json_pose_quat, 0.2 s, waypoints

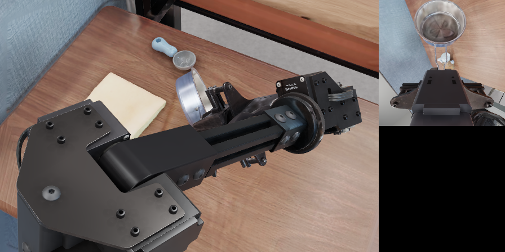R 295 -12 144, -10 75 -65, -29 -65 -71, 14. Camera 11 -137 633, 48 25 -84, 47 -88 0
{"arm": {"position": [0.295, -0.012, 0.144], "rotation": [0.404, -0.902, 0.111, 0.104], "gripper": 0.014}}

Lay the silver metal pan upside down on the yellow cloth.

{"arm": {"position": [0.303, 0.005, 0.151], "rotation": [0.436, -0.871, 0.147, 0.170], "gripper": 0.008}}
